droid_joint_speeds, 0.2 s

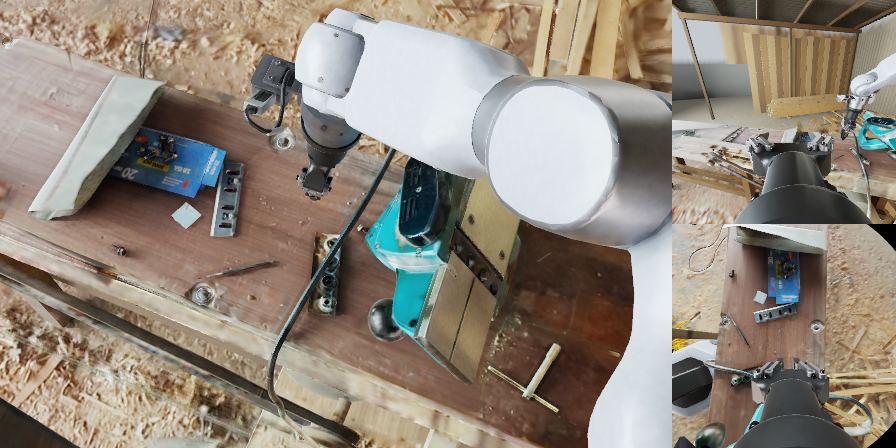R joints -135 -88 59 60 98 -35 -36, 616 -49 40, 10 11 -99, 91 -41 5, 19. L joints 100 -62 -73 -136 -41 33 21, 420 330 258, 93 -26 -25, -26 -96 0, 90. Camera 121 -26 941, 44 -4 -90, -10 -100 0

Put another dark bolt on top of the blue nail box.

[0.14, -0.01, -0.31, 0.11, 0.59, -0.21, 0.10, 0.80, 0.00, 0.00, 0.00, 0.00, 0.00, 0.00, 0.00, 0.00]
